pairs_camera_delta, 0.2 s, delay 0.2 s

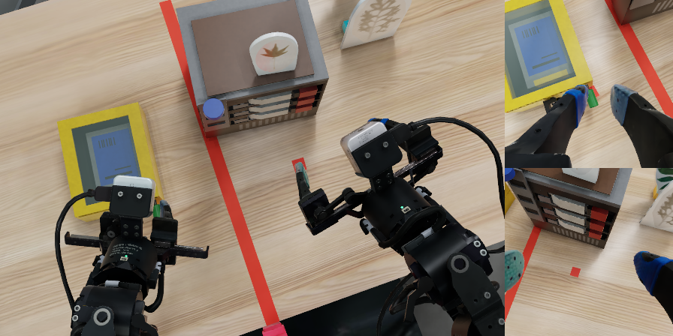R 100 -26 648, -41 -58 70, 85 -52 7, 92. L -130 49 710, 5 -51 86, 99 10 0, 21. Camera 817, 0 -22 -98

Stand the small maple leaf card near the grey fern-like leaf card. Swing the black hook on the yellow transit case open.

R: position x=-30 y=-26 z=-16 rotation rx=+0.6 ry=+0.3 rz=+10.3 | L: position x=-25 y=+37 z=+8 rotation rx=+4.2 ry=-0.8 rz=-10.5 grip=+6
